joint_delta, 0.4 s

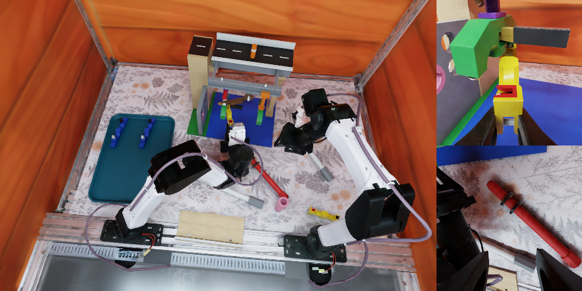R joints 16 88 78 -69 -22 26, 286 -169 173, 9 41 -91, -15 -90 -42, 41. L joints -57 128 61 62 -70 -5, 390 2 108, 97 23 -4, 23 -97 -1, 18. Camera -135 19 940, 47 2 -88, 8 -100 2

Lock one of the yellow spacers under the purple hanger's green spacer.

R500500500500500500501 L503503506497499500482
